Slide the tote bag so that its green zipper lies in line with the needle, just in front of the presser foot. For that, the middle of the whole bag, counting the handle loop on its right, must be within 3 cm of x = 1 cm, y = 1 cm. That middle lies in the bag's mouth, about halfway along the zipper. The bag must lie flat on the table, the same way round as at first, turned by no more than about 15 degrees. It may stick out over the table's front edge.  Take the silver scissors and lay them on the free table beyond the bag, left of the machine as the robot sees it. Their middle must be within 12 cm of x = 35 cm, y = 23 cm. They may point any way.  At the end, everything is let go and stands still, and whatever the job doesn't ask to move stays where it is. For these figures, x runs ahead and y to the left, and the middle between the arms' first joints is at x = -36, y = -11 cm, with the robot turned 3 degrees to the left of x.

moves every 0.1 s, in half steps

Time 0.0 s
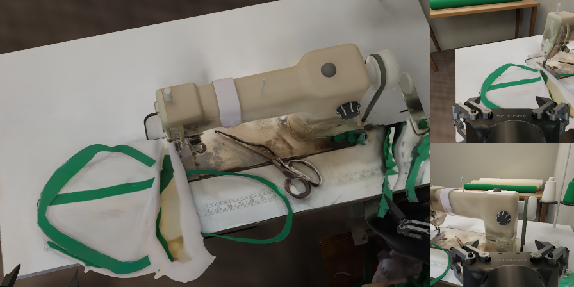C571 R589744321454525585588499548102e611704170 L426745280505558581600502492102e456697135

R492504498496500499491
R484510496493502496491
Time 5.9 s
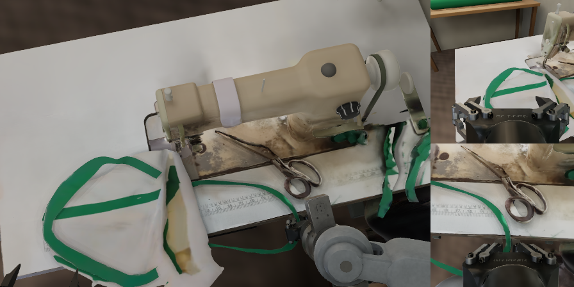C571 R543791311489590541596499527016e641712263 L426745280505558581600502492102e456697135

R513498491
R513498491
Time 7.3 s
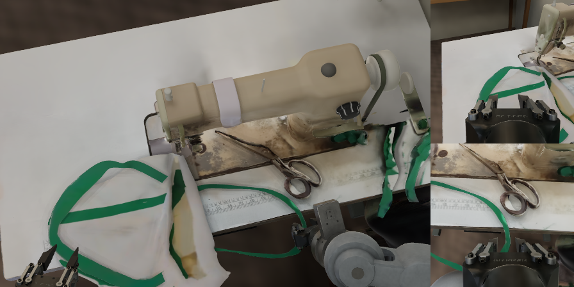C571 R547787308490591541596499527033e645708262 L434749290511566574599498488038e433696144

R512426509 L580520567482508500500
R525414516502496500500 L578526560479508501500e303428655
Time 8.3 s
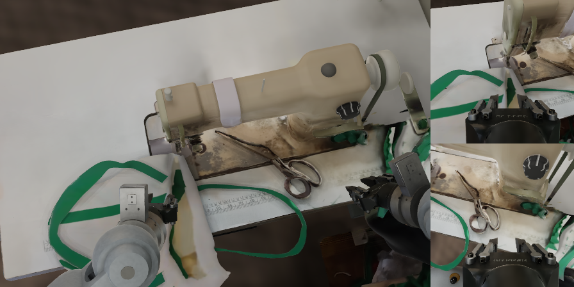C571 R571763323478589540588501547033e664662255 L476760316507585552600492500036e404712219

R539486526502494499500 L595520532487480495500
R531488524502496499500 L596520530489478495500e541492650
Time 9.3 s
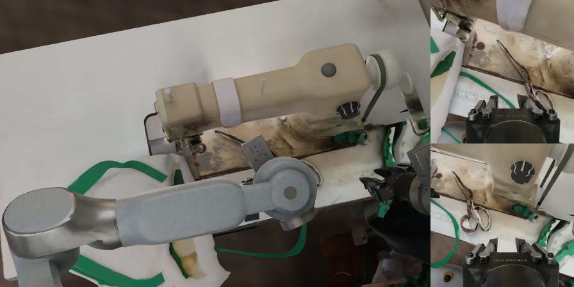C571 R576761326476588541586500550033e664654253 L525770327495594533585487550036e439695283

L572528518491470496500e587492538
L559524519493474496500e575488531
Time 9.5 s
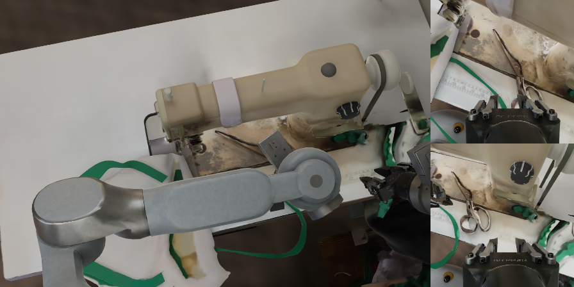C571 R577761327476588541587500550033e664654253 L532773328494596529580487559036e448694287

L543516519497480497500
L536514513496484499500
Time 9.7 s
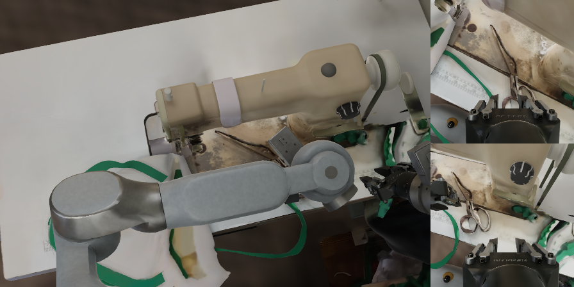C571 R577761327476588541587500550033e664654253 L537774330493596528576487564036e453694289

L523510506496490499500e529480515
L516506504499494498500e517472516
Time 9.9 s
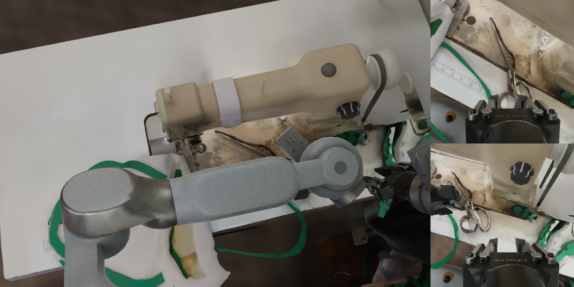C571 R577761327476588541587500550033e664654253 L539775329493596526573487567036e456692290

L501502511
hold
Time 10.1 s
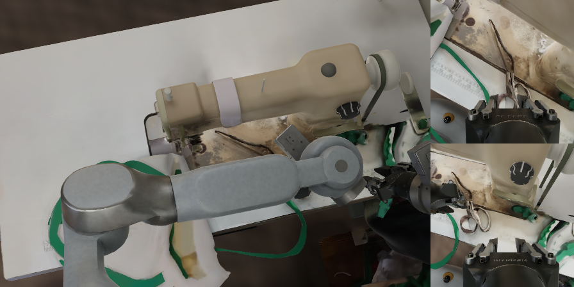C571 R577761327476588541587500550033e664654253 L539775330493596526573487567036e456691291

hold
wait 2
L491520518
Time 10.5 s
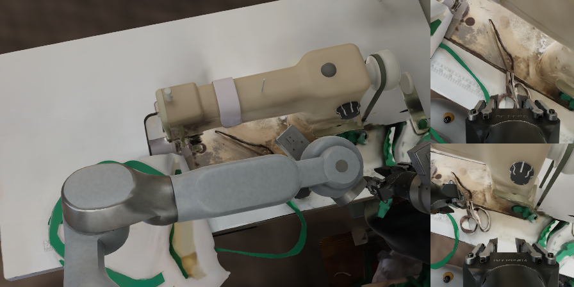C571 R577761327476588541587500550033e664654253 L540776331493596527573486567036e457691290

L484542539500498502500
L479544534
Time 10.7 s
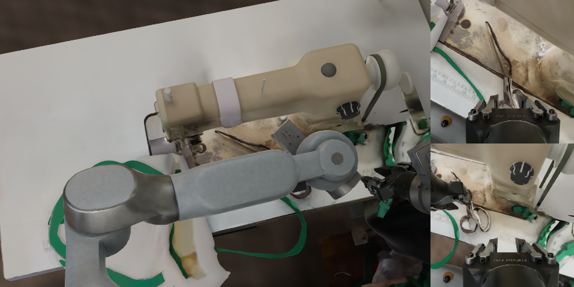C571 R577761327476588541587500550033e664654253 L538780335493596527573487567036e457692290

L483538527
L488534524
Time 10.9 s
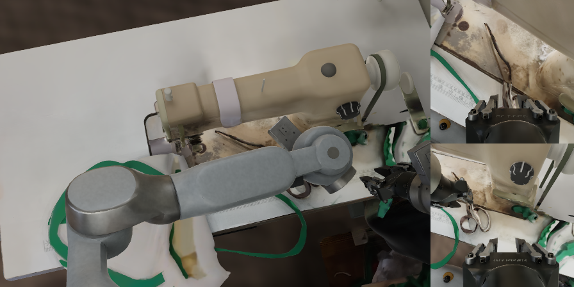C571 R577761327476588541587500550033e664655253 L537783338492596527573487567036e457694290

L489538518
L493536513
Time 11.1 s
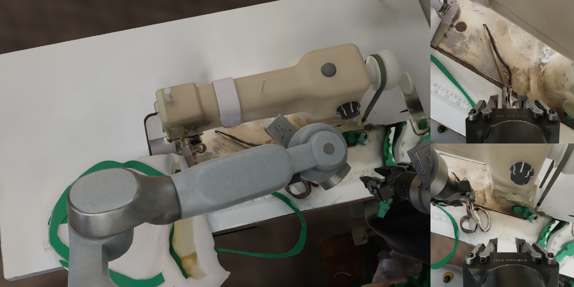C571 R577761327476588541587500550033e664655253 L536786340492596527573487568036e458695289

L497532505
L497528505
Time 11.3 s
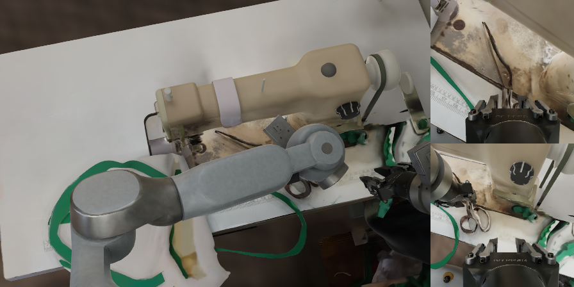C571 R577761327476588541587500550033e664655253 L536789340492596526573487568036e458696289

L498516501498500500464
L496508499498500500464
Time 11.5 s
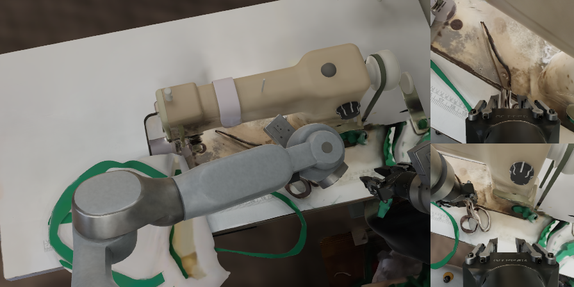C571 R577761327476588541587500550033e664655253 L536790341493596527573487567035e459696288

L495508497498500500466
L495508495498500501466
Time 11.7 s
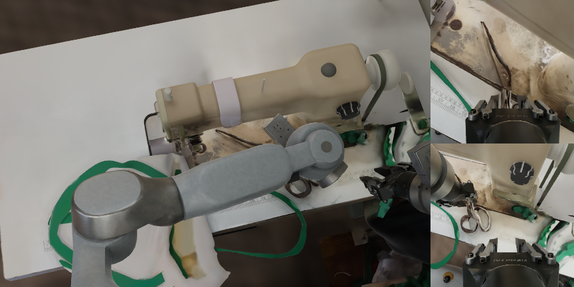C571 R577761327476588541587500550033e664655253 L536790341493596527573487567034e459696288

L495508495498500501466
L495498495
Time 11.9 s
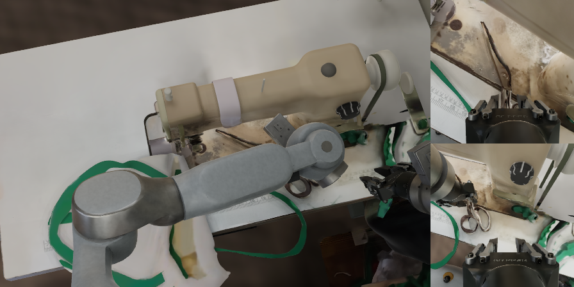C571 R577761327476588541587500550033e664655253 L536789341493596526573487567033e459696289

L496488493
L494474484500498500469
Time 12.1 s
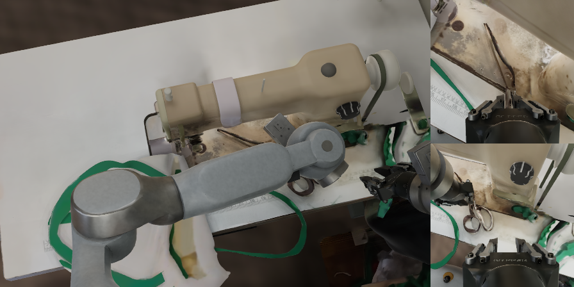C571 R577761327476588541587500550033e664655253 L535788340492596526573488568011e458695289

L491464479500500500485
L497472489500502500494
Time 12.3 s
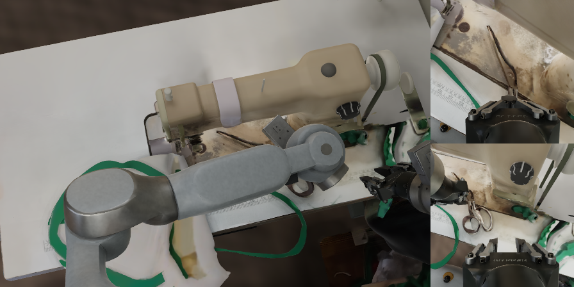C571 R577761327476588541587500550033e664655253 L535785338492596526573488567000e456694289

L500488498
hold
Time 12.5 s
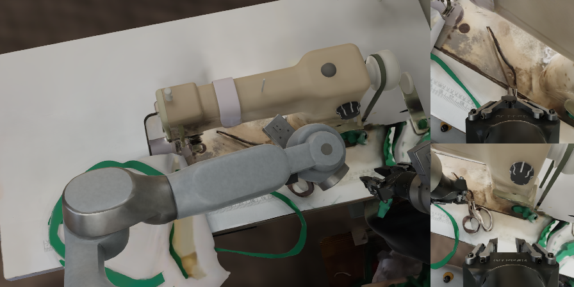C571 R577761327476588541587500550033e664655253 L535784338492596526573488567000e456694289

hold
L503500503499498498534
L509502506497496495534
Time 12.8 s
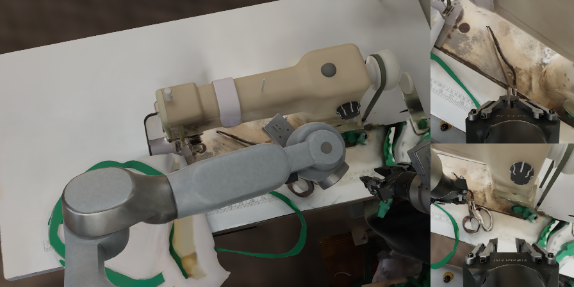C571 R577761327476588541587500550033e664655253 L535784339493597525572488568016e456694289

L512506509499496496527
L513508507500498498509
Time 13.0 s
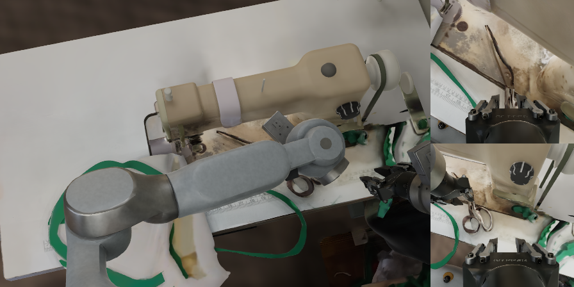C571 R577761327476588541587500550033e664655253 L536784339494597525571487569033e457694289

L507514506
L501520506
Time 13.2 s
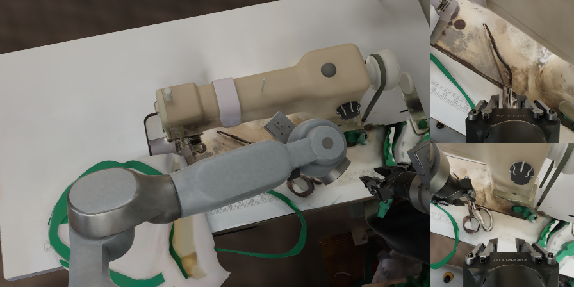C571 R577761327476588541587500550033e664655253 L537786340494597525571487569034e458695289

L499522506
L500518502
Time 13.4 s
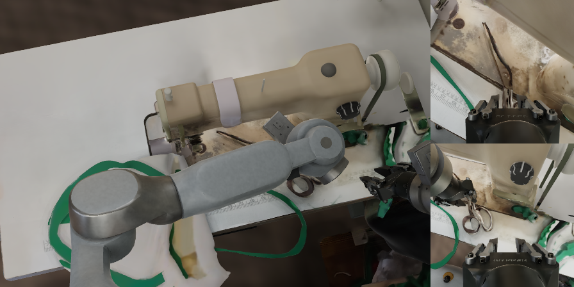C571 R577761327476588541587500550033e664655253 L537787341494597525571487569034e458696289

L500516502
L500514502
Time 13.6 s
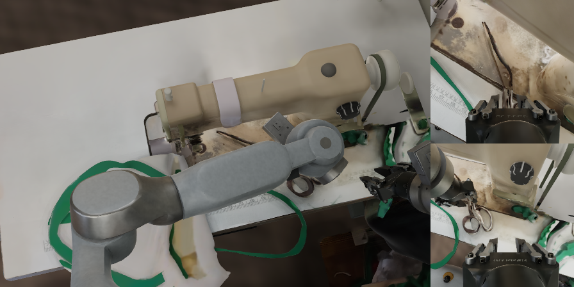C571 R577761327476588541587500550033e664655253 L537789341494597525571487569034e459696288

L500514502
L500512502
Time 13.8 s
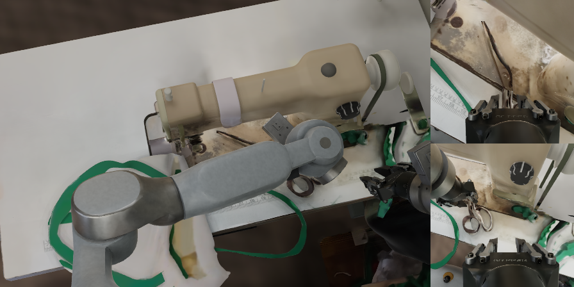C571 R577761327476588541587500550033e664655253 L537789341494597525571486569034e459697288

L498514501
L498512500
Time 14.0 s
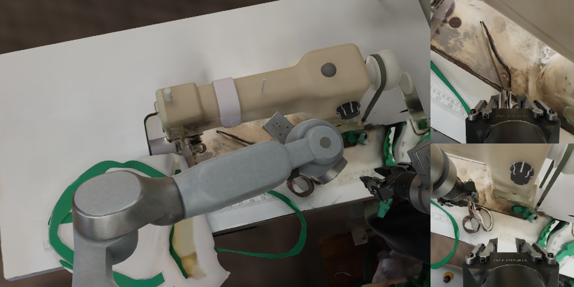C571 R577761327476588541587500550033e664655253 L537790342494597526571486569034e459697288

L497510497
L495510495
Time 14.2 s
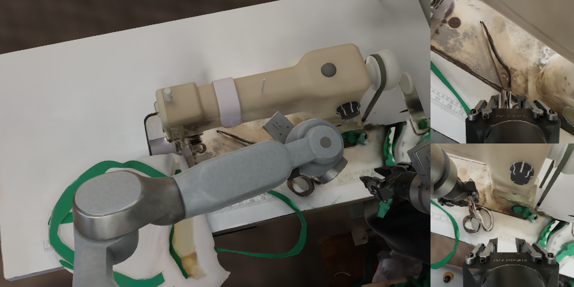C571 R577761327476588541587500550033e664655253 L537790342494596526571486569034e459697288

L495510495
L495510495
L495510495
L495510495
L495510495
L495502495
L494494492
L490496498501500504512
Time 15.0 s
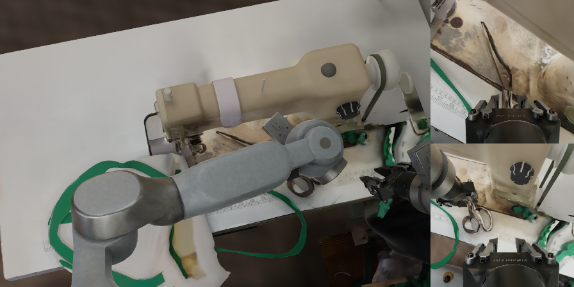C571 R577761327476588541587500550033e664655253 L536789341494597525571487569035e459697288

L490498508503500505512
L489504512505500505509
